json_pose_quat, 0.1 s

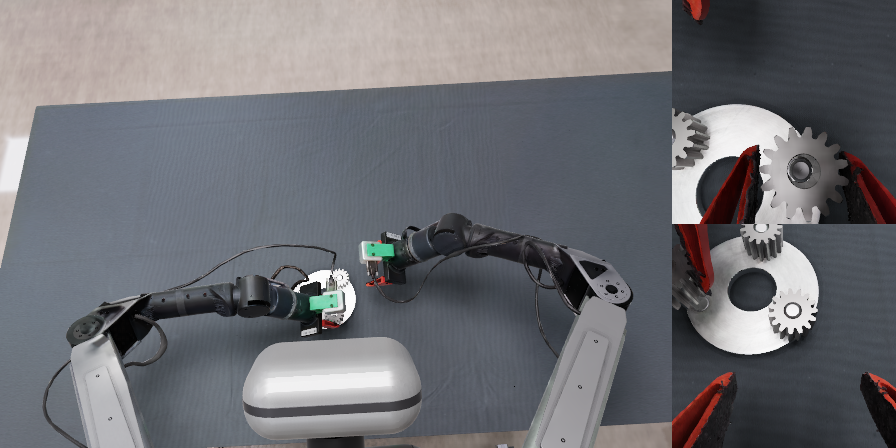R 432 -96 85, 2 65 -76, 100 -2 0, 62. L 343 -5 59, -2 -64 -77, -100 2 0, 42. Camera 75 -12 1193, 39 -1 -92, -7 -100 -2
{"right": {"position": [0.432, -0.096, 0.085], "rotation": [0.240, -0.670, -0.658, -0.248], "gripper": 0.062}, "left": {"position": [0.343, -0.005, 0.059], "rotation": [0.246, 0.658, -0.671, 0.238], "gripper": 0.042}}

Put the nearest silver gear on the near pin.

{"right": {"position": [0.432, -0.097, 0.085]}, "left": {"position": [0.342, -0.004, 0.052], "rotation": [0.245, 0.657, -0.672, 0.239], "gripper": 0.026}}
